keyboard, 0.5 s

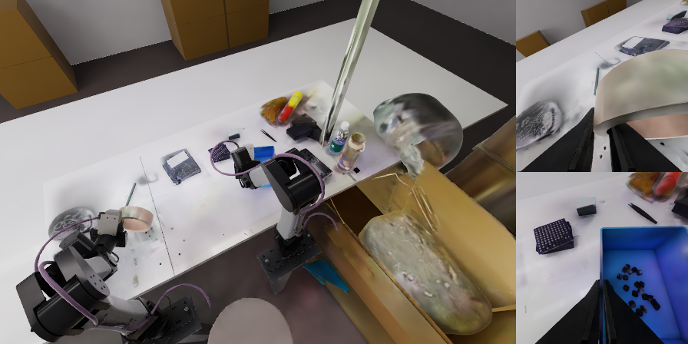R -48 805 589, -8 67 74, 99 0 11, 5. L -491 783 333, -12 42 90, 96 27 0, 16. Camera 873, 0 82 57, 100 0 0

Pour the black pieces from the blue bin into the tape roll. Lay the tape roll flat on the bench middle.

R> x5 L> d41 f7 w8 k19 q6 l6 x16
